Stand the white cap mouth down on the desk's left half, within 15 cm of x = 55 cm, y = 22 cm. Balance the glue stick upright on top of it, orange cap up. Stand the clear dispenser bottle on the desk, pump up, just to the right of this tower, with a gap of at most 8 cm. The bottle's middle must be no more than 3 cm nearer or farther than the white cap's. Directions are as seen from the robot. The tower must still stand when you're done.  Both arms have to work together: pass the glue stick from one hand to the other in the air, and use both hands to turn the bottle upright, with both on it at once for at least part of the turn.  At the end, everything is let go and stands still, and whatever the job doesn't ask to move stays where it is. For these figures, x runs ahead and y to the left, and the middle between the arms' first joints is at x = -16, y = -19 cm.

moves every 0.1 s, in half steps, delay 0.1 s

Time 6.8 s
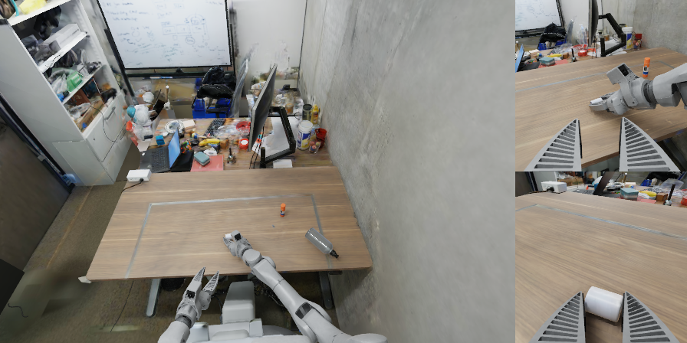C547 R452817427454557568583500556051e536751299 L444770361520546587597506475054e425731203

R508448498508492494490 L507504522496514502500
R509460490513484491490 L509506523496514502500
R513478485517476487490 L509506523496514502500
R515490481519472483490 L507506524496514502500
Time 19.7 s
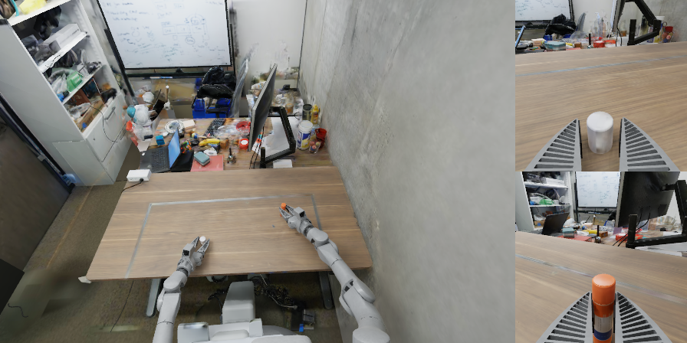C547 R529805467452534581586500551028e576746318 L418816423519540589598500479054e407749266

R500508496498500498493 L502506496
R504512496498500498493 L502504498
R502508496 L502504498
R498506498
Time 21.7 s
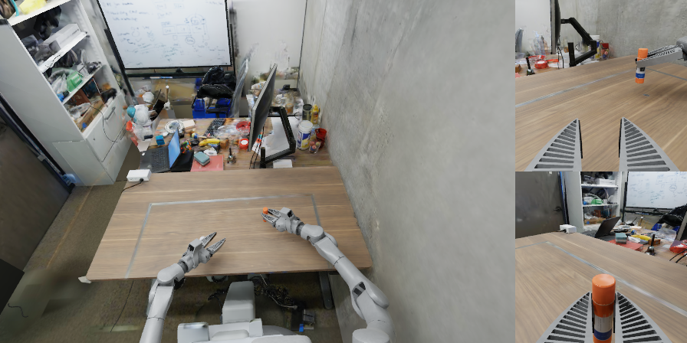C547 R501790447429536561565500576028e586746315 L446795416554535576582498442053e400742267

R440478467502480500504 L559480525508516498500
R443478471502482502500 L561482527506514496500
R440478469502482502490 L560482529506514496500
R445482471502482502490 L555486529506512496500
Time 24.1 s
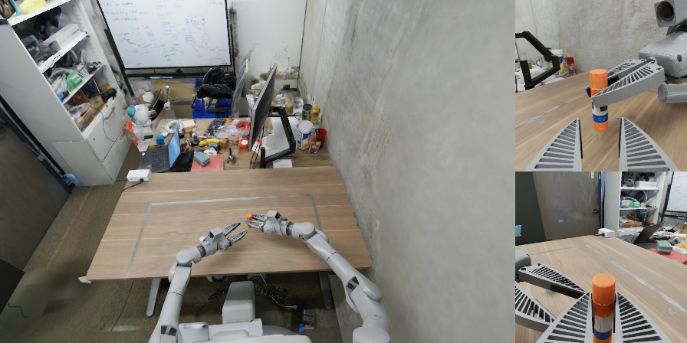C547 R480785435417535543546500589028e582744318 L475792427572527564566500425053e409744290

L544516546
R500500500500500500504 L538512544
L526504533
R500500500500500500490 L519500525
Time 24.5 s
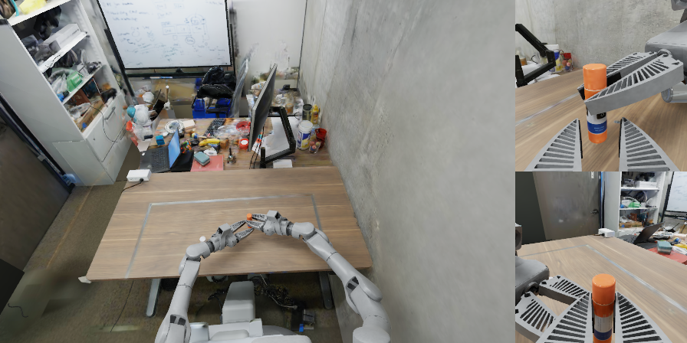C547 R480785435417535543546500589028e582744318 L484796433572529563566499425053e414744297

L507500514500498500468
L502498508500498500468
R500500500500500500504 L496500504500498500485
L500500500500500500494
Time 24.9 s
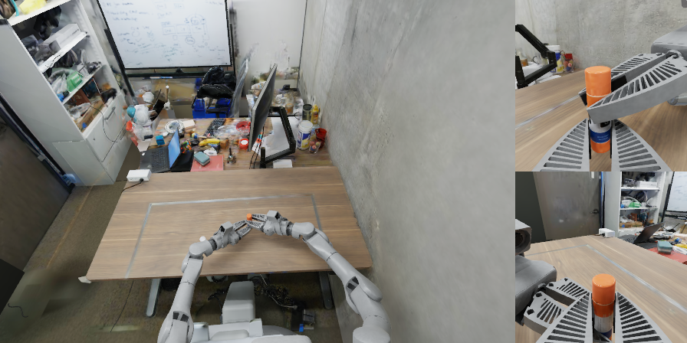C547 R480785434417535543546500589028e582744318 L485796436571529564567500425028e415744300

R500500502500500500490 L500500500500500500493
L500500500500500500493
R500500500500500500520
R502500500500500500520
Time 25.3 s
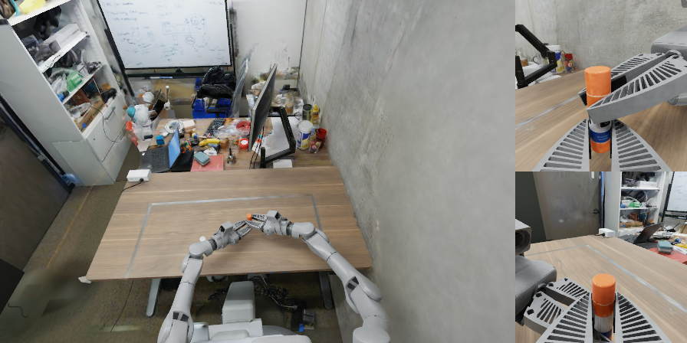C547 R480785435417535543546500589030e582744319 L485796436571529564567500425028e415744300

R500500500500500500515
hold
hold
hold
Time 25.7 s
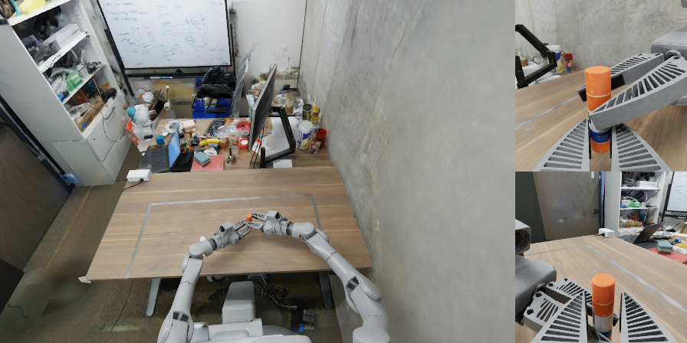C547 R480785435417535543546500589045e583744318 L485796436571529564567500425028e415744299

hold
R523490489
R547480477
R564490469496502496540 L476500491500486500490
R568502470492502492540 L453502479500472500490
R569508476489504483540 L442516467496466500504
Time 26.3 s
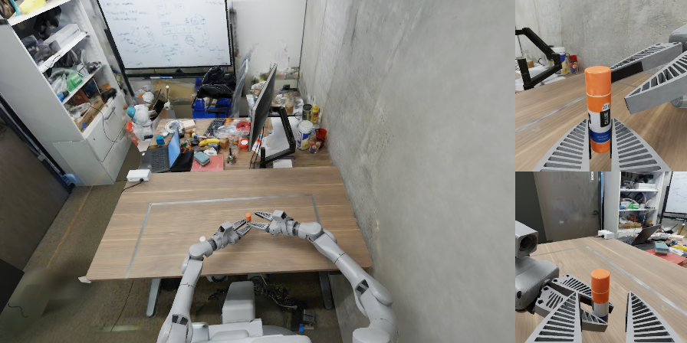C547 R489780431417535543546500589072e591743315 L482794436567528569571501430027e415745295

R573512482483506479529 L444522461496468500500
R573512488481506475518 L444518463498468500500
R574508494481508473506 L444518463498466500500
R574504496481508473500 L444516463498466500500
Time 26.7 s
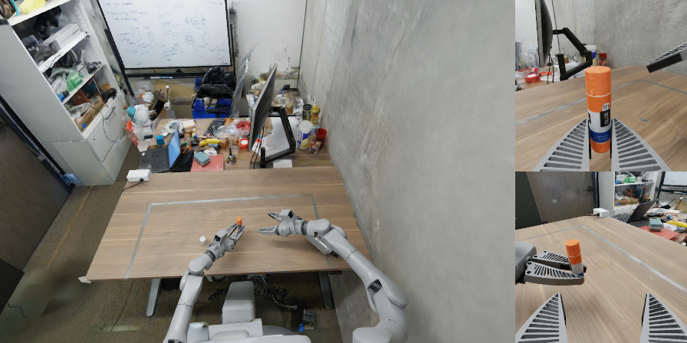C547 R502783427425552541550503587108e600738316 L470795431549528582586501448027e414752277

R574504496483508473500 L444516463498466500500
R572504496483508473500e500470528 L442516465500466500500
R571508492481508473500e494472530 L444516465500468500500
R568508494481508473500 L442514467502468498500
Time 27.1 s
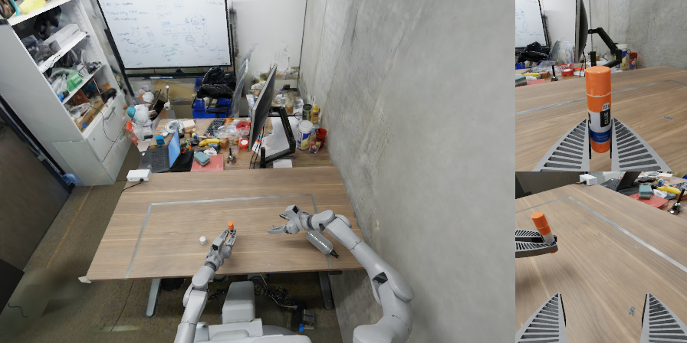C547 R517784426439570537556505583108e602731321 L458797425528528592595502470027e418756264

R568508494483508473500 L440510469502466498500e545518446
R572506498485510473500 L465506480502480498500
R572508496485510473500 L489504489500492498500
R570508496483510473500 L492500498
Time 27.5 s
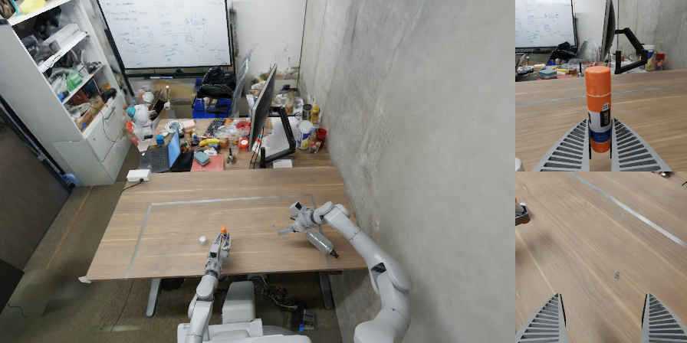C547 R530787425455584531562504579108e600724327 L450798421513526596599501486027e424758255

R570506498483510473500 L492502500
R570502500485510473500 L492504500
R570504500487510473500 L492504500
R568504500487510475500 L494502500
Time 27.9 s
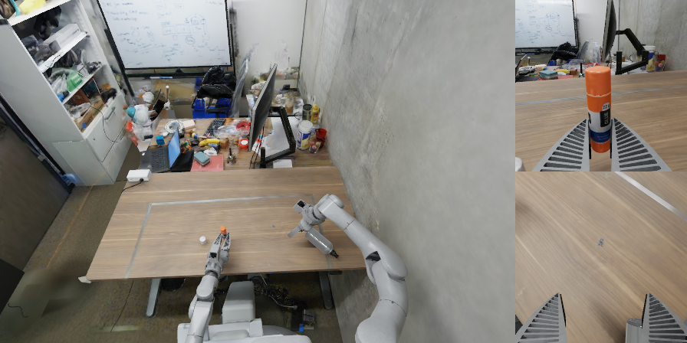C547 R545791422474594522567501574108e597716334 L450798421512526596599501487027e424758255

R570500506489512473500 L498504498
R543486514497508484500 L498504498
R535482518499506486500
R542504502493506484500
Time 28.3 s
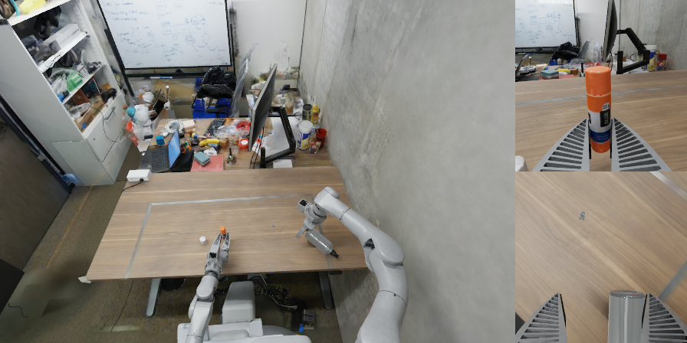C547 R556793422490598516571496570108e594706340 L449798420512526596599501487027e424758255

R540502502493506484500
R518496501496504492500
R514496501496504494500
R524502499496504492500
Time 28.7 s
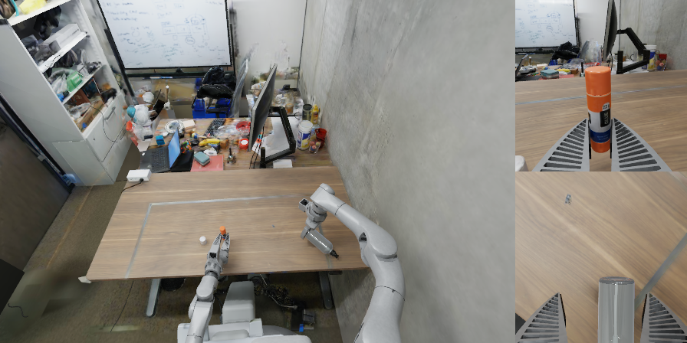C547 R562794422499599512573492568108e591701343 L449798420512526596599501487027e424758255

R518502499496502492500
R514502497496502494500
R512502497496502494500e490476507
R514502499496502494500e490474507
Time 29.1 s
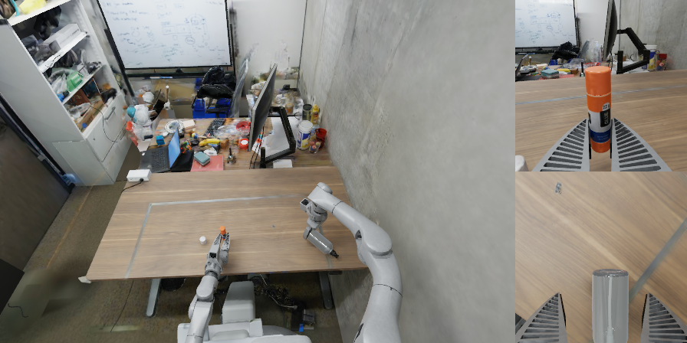C547 R566796420504599509574491567108e588699344 L449798420512526596599501487027e424758255

R507490514
R506494506500502498500
R508502498498502496500
R506504496
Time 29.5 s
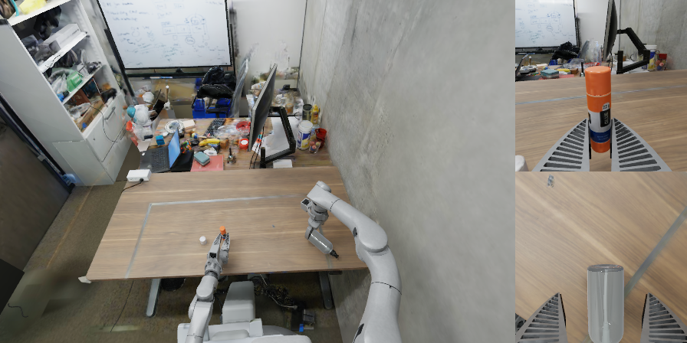C547 R568795421507599508575489566108e586696345 L449798420512526596599501487027e424758255

R504502498e498484504
R506500498e500484502
R499490512
R498496506
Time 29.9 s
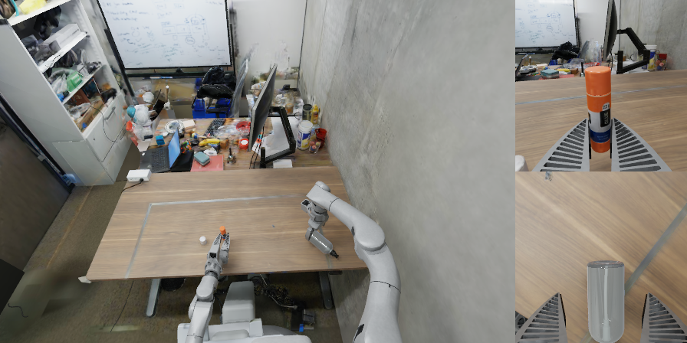C547 R569796420509599507575489565108e586694346 L449798420512526596599501487027e424758255

hold
R504502500
R504502500
hold
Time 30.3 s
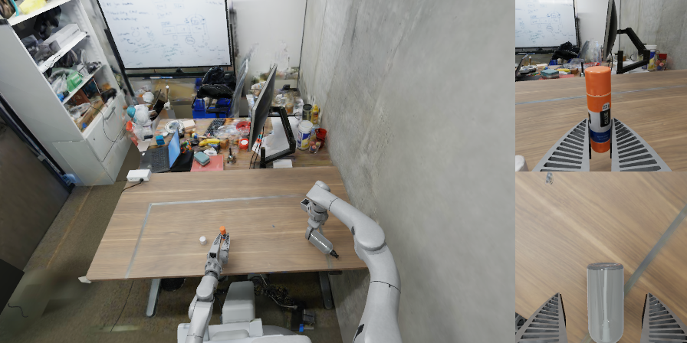C547 R568795421508599508575489566108e586694346 L449798420512526596599501487027e424758255

hold
hold
R504530504 L472500504
R507558510500498500500 L442500507
R508578504 L431496510502502502500
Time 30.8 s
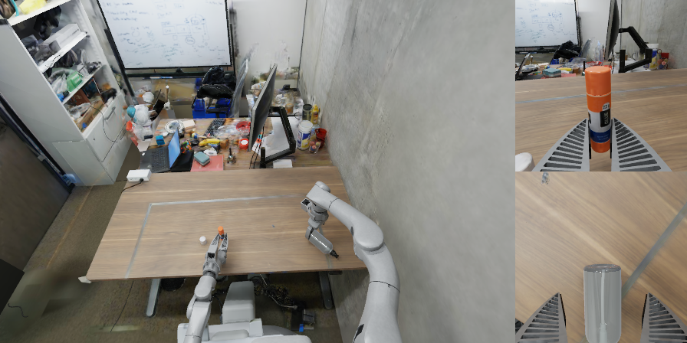C547 R569798423509599509574488566108e585696346 L445799420511527596599501488027e423758255

R504578502 L435494513
R504568498 L435494513
R502558496 L433494512
R500540494 L433496512
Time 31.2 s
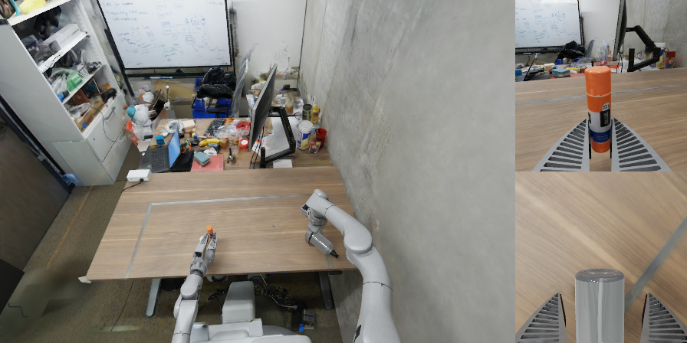C547 R571811424509599509574488566108e580703345 L430799422511527596599502488027e418755256

R498528494 L435496513
R500516496498500500460 L455506510
R500510496498500500460 L476518507
R498506496498500500478 L492520506
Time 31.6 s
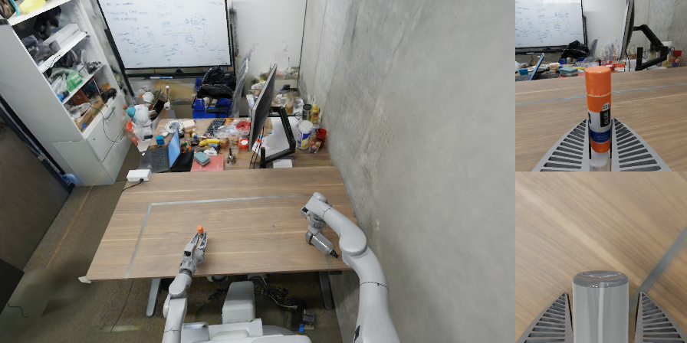C547 R571815424509599508574488566081e578706345 L418801423511527596599503488027e414753258

R498506494 L502516506
R500506494e504490502 L508510504
R500506494e506490502 L508506502
R496472498 L508500502502504500533
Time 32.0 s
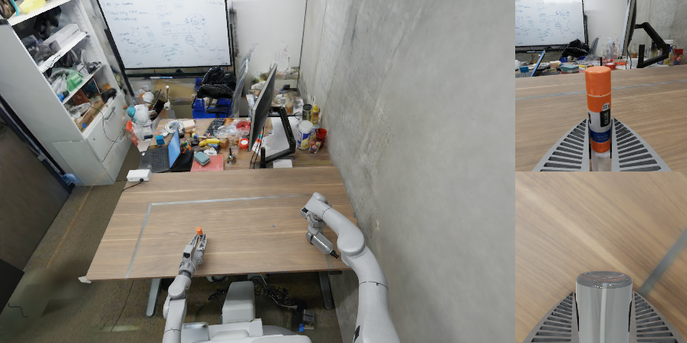C547 R571816424509599508574488566071e578705345 L417805424511527596599502488027e414754260

R496448496500498500500 L508498502502504500533
R490436497500488500500 L506496504500502500522
R480440497502478500500 L508496504500502500505
R474448495502468500500 L503484478
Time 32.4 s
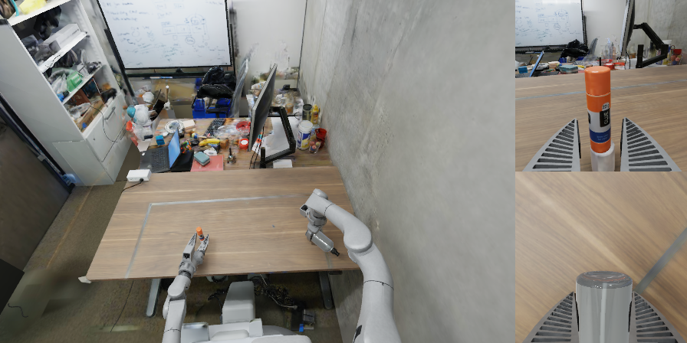C547 R569808422508599508569489571071e583698346 L417806424512526596599502487058e414753259

R472452498502462498500 L501472452
R464454498502460500500 L499474436
R460454498502460500500 L503480436
R464454496502462500500 L511478449496502494540
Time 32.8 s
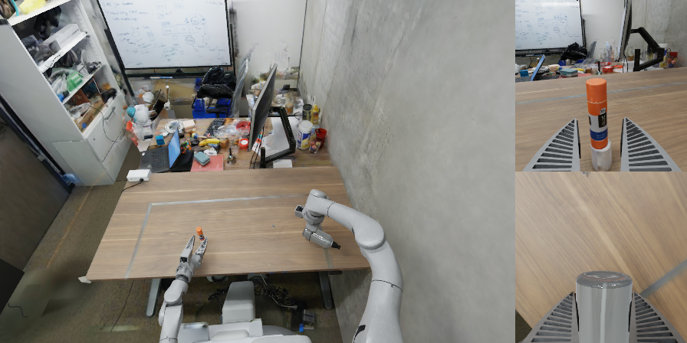C547 R563800420507599510548488587071e589689345 L417799416513525596599503486058e413752251

R462454496502462500500 L520474457497504490540
R464456496502460500500 L532470470497508486535
R466460496502460498500 L539472478495510484517
R468462496502460498500 L543468482495508484509
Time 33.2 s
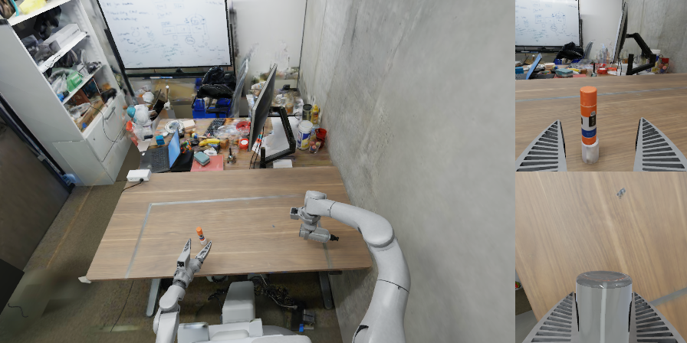C547 R556793419505599512522487597071e593681344 L421793408518526595598495483104e412750243

R468466496502460498500 L545466484495508484500
R470468496504462498500 L545468484495510484500
R470470494504462498500 L543468484495510484500
R472472494502460498500 L543466484495510484500
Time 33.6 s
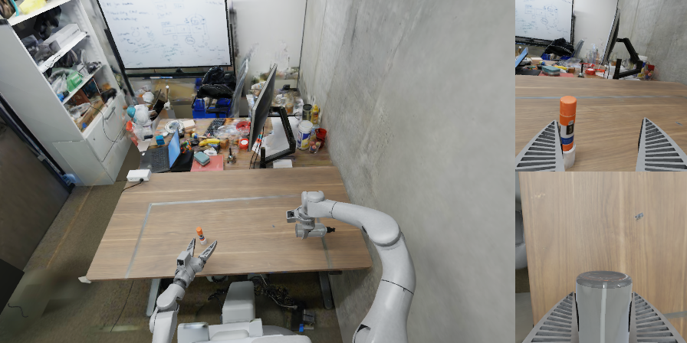C547 R551788417503599515494485599071e595674342 L429786406526526593596483478108e411748241

R472472494502460498500e515486491 L545466484497510484500
R472474494504462496500e515488491 L547468485495510484500e506504496
R472476490504462498500 L547470487495510482500
R472476492502460496500 L551466491495510482500
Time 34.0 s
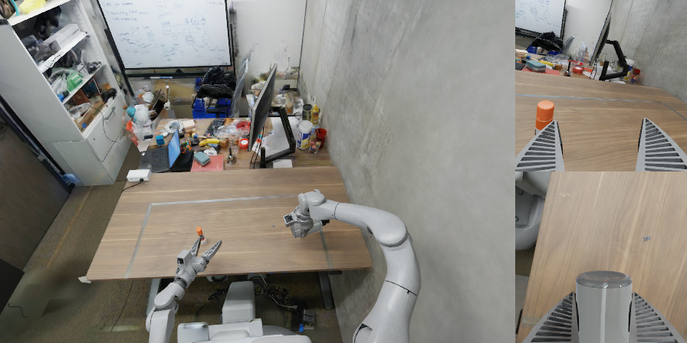C547 R545783416500598518467483593071e597671341 L437780403534526590592472473108e411748240

R476478495502462496500 L548466493493510482500
R476480495504462496500 L550466493493510482500
R478484493504462494500 L548468495493510484500
R480484493506460494500 L548470495493510484500
